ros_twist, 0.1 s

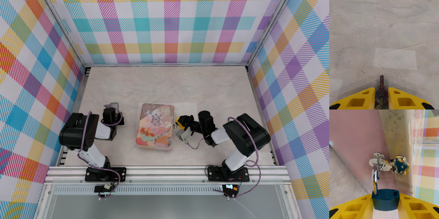R 267 -66 64, 44 80 -40, 25 32 91, 24. L 348 295 16, 80 5 -60, 7 -100 1, 13. Camera -167 -3 959, 50 1 -87, 0 -100 -1

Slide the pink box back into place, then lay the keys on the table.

right_twist: {linear: {x: -0.020, y: 0.008, z: 0.004}, angular: {x: 0.03, y: 0.02, z: -0.05}}
right_gripper: {position: 0.013}
left_twist: {linear: {x: 0.019, y: 0.001, z: -0.005}, angular: {x: 0.00, y: 0.00, z: 0.00}}
left_gripper: {position: 0.000}
